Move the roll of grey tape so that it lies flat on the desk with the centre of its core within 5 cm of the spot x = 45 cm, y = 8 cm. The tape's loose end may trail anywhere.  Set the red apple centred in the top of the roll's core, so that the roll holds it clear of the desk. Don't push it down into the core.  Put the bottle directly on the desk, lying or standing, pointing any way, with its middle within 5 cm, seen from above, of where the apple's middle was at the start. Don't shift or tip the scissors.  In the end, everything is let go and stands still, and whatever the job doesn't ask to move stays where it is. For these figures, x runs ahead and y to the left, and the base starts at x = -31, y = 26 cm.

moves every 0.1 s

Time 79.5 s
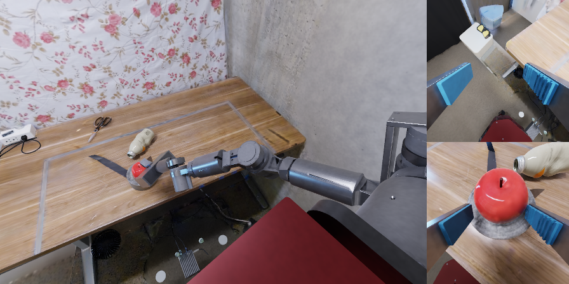C548 R428685370442573536553500585075e526598324 L332667259439578516525501597073e395624187 E462548

R510454498502500502500e542493536 Le502492499
R510456501502501502500e534493529
R510472500
R505487500 L500502500
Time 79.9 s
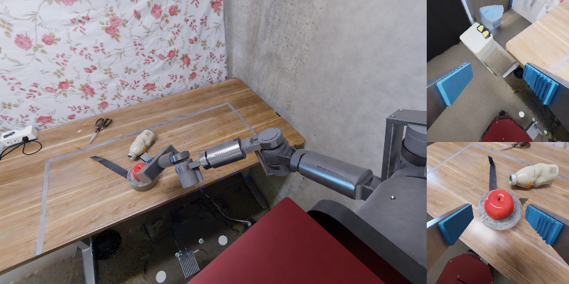C548 R432673368441572537553500585075e538597334 L332668259439578515526501597073e395624187 E462548

R502496502 L499502500
hold
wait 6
B497503505
B493507510
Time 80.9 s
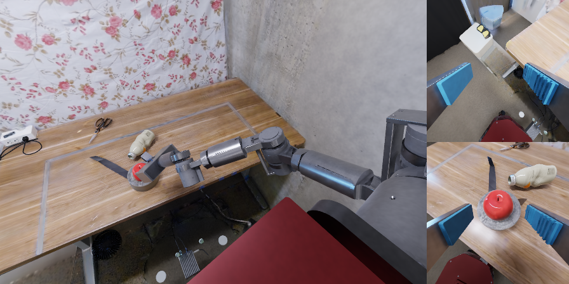C548 R432672368441571537553500585075e539597334 L332668259439578516526501597073e395624186 E462548

B490510514
B487512516
B486512517
B486511517
